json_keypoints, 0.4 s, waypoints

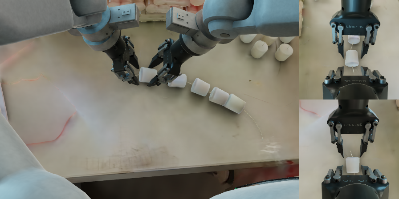R 472 38 21, 4 36 -93, 99 -11 0, 48. L 475 71 19, -4 -48 -88, -100 8 0, 46. Camera 16 213 861, 41 -18 -89, -8 -98 16
{"right": {"points": [466.7, -4.9, 133.3, 437.9, 41.9, 21.4, 505.3, 34.4, 21.5]}, "left": {"points": [479.8, 128.8, 124.3, 441.9, 73.5, 19.4, 507.9, 68.4, 19.1]}}

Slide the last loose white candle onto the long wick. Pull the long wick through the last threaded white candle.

{"right": {"points": [468.7, 0.5, 133.8, 449.8, 46.3, 21.9, 497.8, 40.7, 22.0]}, "left": {"points": [480.6, 134.5, 124.6, 466.1, 77.5, 19.5, 486.0, 76.1, 19.4]}}
